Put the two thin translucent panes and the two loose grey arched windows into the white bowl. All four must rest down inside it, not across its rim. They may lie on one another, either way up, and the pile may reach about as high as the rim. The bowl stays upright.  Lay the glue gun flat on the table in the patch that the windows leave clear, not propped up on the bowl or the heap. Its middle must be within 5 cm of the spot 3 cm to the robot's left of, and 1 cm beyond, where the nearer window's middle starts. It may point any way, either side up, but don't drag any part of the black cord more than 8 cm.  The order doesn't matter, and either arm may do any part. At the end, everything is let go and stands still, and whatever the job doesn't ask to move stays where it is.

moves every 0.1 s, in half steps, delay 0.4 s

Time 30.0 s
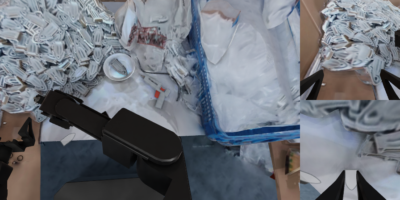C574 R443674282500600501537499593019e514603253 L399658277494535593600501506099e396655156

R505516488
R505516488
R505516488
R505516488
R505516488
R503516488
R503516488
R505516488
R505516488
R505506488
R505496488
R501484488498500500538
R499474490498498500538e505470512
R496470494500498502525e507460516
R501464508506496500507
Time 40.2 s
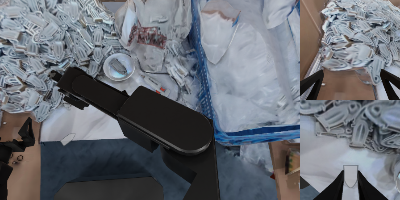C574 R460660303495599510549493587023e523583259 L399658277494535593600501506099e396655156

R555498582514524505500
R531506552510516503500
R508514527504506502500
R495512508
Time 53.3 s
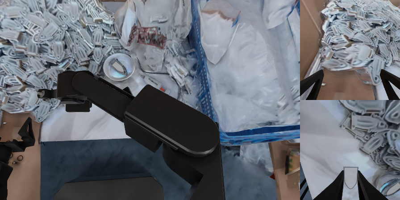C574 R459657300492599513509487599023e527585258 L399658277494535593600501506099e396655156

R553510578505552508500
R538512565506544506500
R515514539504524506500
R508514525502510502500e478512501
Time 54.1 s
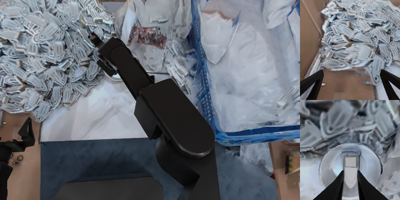C574 R480663330496597526568484571023e525589257 L399658277494535593600501506099e396655156

R494488506
R496488506
R494488506
R494488506
R494488506
R494488506
R494488506
R496488506
R496490506
R496492504
R498492504
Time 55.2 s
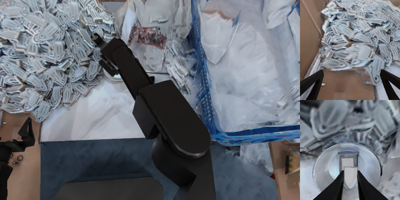C574 R480664330496597525569485570023e524590257 L399658277494535593600501506099e396655156

R498492504
R498492504
R498492504
R498492504
R498492504
R498492504
R498494504
R498492504
R500496502
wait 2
R502498502500500500514
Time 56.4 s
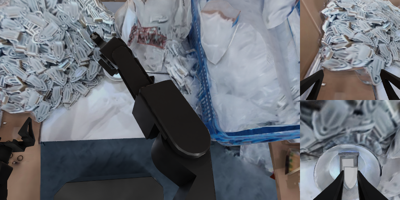C574 R480663330495596526569485570023e524590257 L399658277494535593600501506099e396655156

R500498502500500500512
R502498502500500500508
hold
R502498502
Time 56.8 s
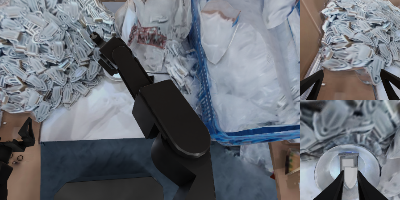C574 R480663330495596526569485570027e524590257 L399658277494535593600501506099e396655156

R502498502
R520486495
R537474486500500502500
R578470467499492508505
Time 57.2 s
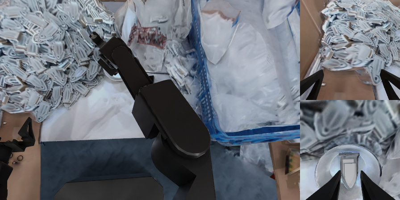C574 R480663330495597526569485571034e526589257 L399658277494535593600501506099e396655156

R615478454497490510505
R634498443495488510511
R623522432493484512509
R592540436491482513512
R580542449491486511508e563522458
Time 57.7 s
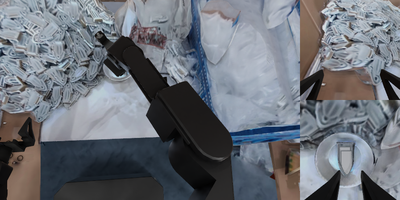C574 R492656327489596525568488573037e540589253 L399658277494535593600501506099e396655156

R554540472493492508505e532522474
R537544484496496506500
R531534490
R524524494496504496500
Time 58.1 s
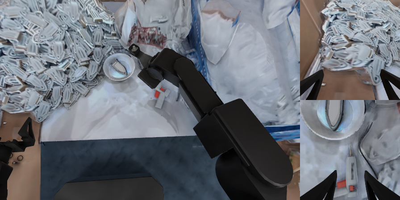C574 R511659316477595519558498582051e559589245 L399658277494535593600501506099e396655156

R515518491
R515518491
R515518491
R513518491
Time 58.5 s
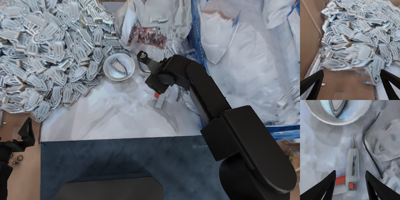C574 R513662315473595517555501583052e562591243 L399658277494535593600501506099e396655156

R513518491
R513518491
R511514493
R510508497
R508504501
R508502501
R506502498
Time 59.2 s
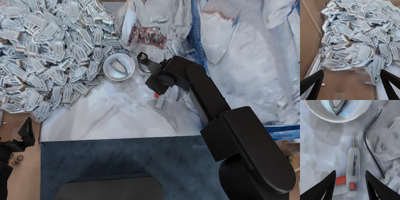C574 R514664314473595517555501583052e562591243 L399658277494535593600501506099e396655156

R506502498
R504502498
R504502498
R504502498
